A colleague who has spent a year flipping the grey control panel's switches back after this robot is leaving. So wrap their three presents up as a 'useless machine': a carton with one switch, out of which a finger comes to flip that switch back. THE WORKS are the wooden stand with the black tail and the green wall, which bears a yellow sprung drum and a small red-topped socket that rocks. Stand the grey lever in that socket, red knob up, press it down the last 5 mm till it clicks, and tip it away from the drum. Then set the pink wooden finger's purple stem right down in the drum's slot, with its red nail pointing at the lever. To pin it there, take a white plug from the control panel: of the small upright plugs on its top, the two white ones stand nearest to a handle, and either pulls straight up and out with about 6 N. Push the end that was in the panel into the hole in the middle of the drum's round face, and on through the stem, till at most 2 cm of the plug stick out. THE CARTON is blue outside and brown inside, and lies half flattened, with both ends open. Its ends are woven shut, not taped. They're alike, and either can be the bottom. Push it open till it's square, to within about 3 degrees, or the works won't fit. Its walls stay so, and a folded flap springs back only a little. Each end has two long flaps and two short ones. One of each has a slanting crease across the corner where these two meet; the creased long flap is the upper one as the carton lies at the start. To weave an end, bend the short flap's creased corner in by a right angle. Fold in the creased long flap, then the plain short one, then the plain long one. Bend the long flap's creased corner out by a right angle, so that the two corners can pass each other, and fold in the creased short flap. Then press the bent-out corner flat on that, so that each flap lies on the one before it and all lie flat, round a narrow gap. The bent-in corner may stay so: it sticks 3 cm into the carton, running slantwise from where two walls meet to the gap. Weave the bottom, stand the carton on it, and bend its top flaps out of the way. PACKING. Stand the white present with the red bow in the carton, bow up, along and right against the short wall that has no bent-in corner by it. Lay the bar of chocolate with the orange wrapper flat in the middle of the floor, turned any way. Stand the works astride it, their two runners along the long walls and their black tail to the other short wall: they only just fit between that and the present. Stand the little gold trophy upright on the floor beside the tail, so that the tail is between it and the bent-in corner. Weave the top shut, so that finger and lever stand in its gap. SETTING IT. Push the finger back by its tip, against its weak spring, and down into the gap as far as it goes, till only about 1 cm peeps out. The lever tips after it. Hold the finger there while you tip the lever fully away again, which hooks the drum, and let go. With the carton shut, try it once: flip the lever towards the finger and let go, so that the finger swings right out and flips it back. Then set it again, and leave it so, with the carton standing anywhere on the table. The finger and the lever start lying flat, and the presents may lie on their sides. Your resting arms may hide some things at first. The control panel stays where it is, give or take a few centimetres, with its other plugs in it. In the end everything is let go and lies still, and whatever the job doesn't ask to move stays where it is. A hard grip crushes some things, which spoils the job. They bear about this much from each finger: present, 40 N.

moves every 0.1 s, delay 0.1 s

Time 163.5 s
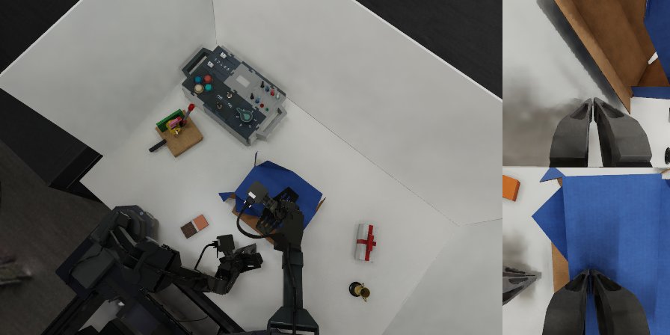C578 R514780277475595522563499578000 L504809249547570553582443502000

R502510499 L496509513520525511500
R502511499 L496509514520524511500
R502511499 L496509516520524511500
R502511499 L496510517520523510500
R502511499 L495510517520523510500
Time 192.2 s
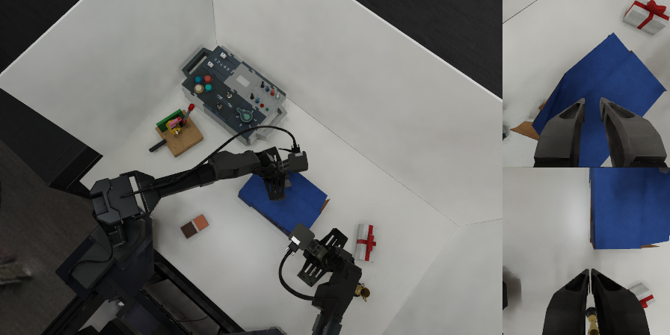C578 R540748246476595520563499578000 L529763296548588492508487401019

R501504499 L495486535495524518500
R500502500 L483490534493524518500
L475492534492523518500
L478504526493517513500
L483515518495511508500
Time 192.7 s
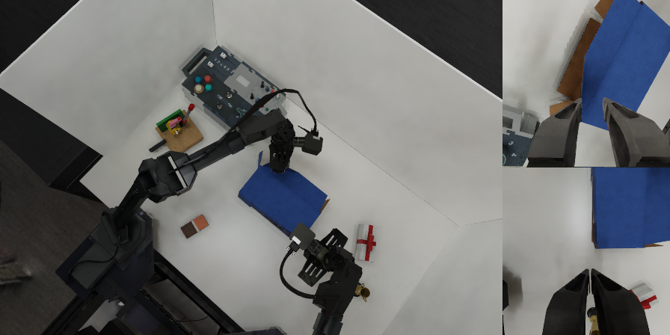C578 R540749245476595519563500578000 L524765309512595470477473406023

L492508509498505502500
L499496504
L502488502501501497500
L502488502
L502488501
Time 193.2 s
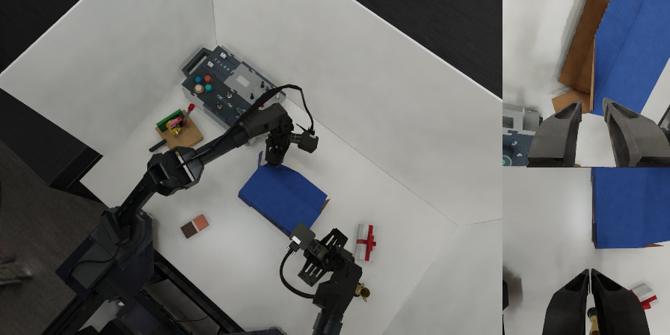C578 R540749245476595519563500578000 L520771312503594466473468409023

L502488501
L502488502
L502489501
L501491501
L500492501
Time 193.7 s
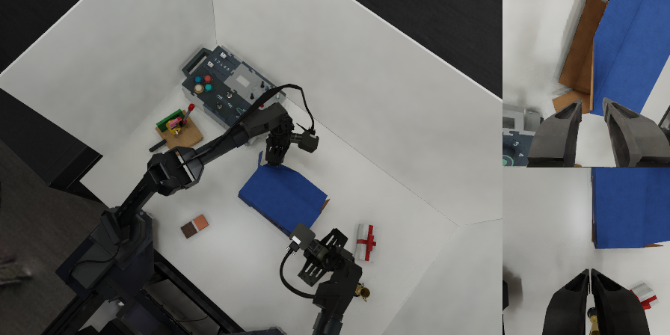C578 R540749245476595519563500578000 L521770312504594466472469409023

L500493501
L500496501
L500498502
hold
hold
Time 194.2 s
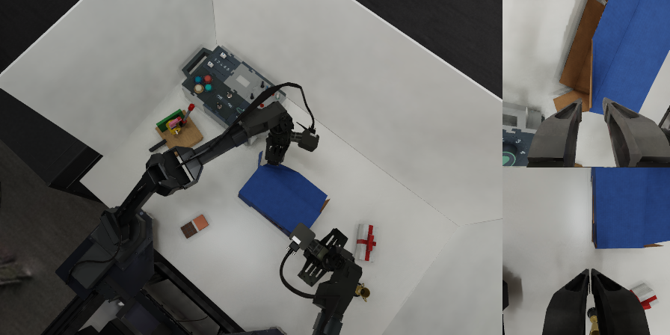C578 R540749245476595519563500578000 L521768313505594467471469409023

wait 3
L499510497497499502500
L498520496494498503500
L497527493495498503500
L497534492496498504500
L497527494498499503500
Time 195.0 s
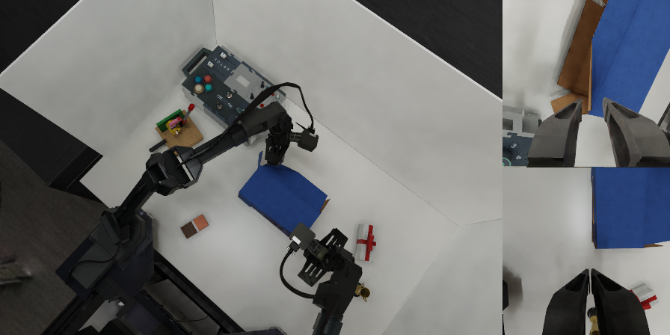C578 R540749245476595519563500578000 L521770312506593464473467410023

L498519495498500503500
L498514496498500503476
L498513496498501503476
L498513496498500503487
L498513497498500503500
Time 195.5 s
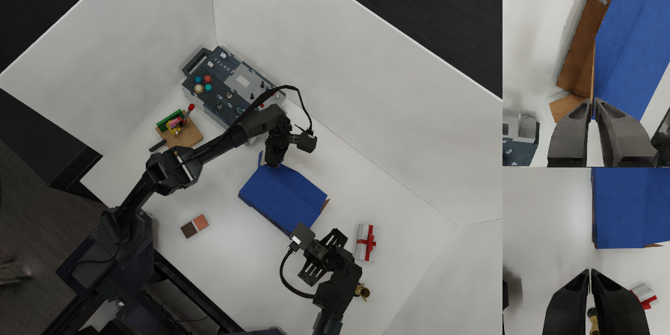C578 R540749245476595519563500578000 L521773311506593464474466410002

L498512497
L498511497
L491503488505500498498
L484494478511500493498
L479487470516501489498
L477482467518502487498
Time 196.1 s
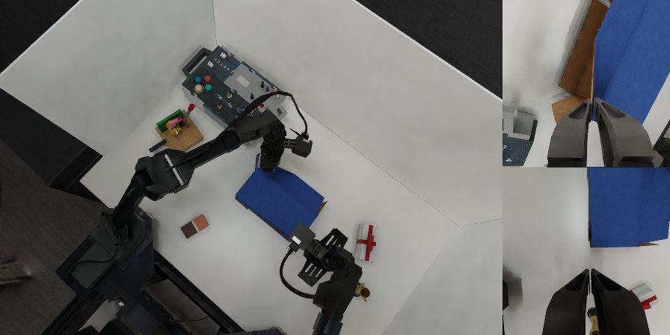C578 R540749245476595519563500578000 L517772308511595471474474407002

L477480467519502486498
L476481468519501486498
L475485467518500486498
L474490466518500487498
L475494466518500487498
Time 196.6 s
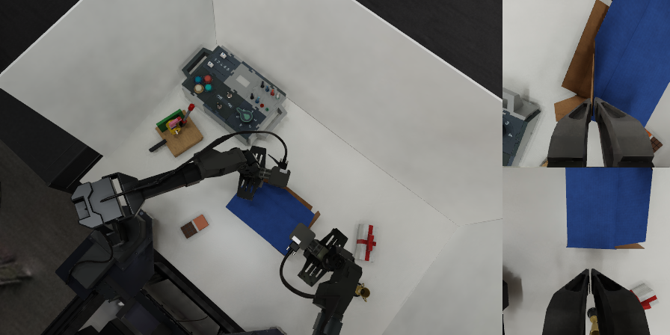C578 R540749245476595519563500578000 L507764294531595497470507405002

L475497466518501487498
L474502466518502487498
L474504466519502487498
L474509466519502487498
L474512466519503488498
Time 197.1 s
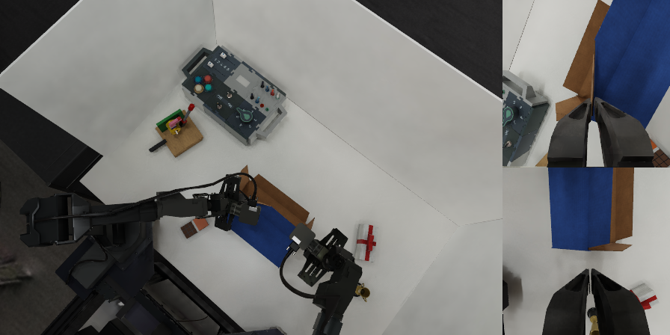C578 R540749245476595519563500578000 L496760279551583523477538410002

L475517466519504489498
L475520467520504490498
L476523469521504491498
L476526472521503491498
L479527478519502493498
